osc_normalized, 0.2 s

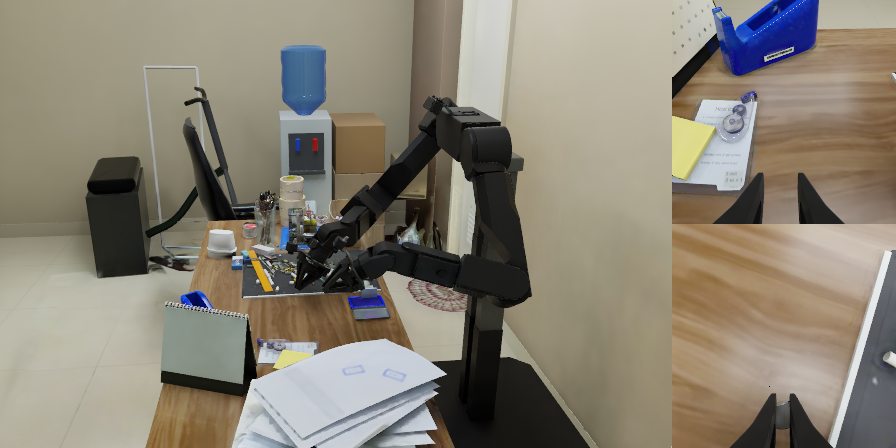R 502 146 56, 55 22 -81, 38 -93 0, 8. L 434 326 135, 86 -3 -50, -3 -100 1, 20. Camera 533 1733 824, -8 -94 -34, -100 9 0

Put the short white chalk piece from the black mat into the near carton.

[0.002, -0.008, -0.004, 0.000, 0.000, 0.000, 0.95, 0.000, 0.000, 0.000, 0.000, 0.000, 0.000, 0.60]
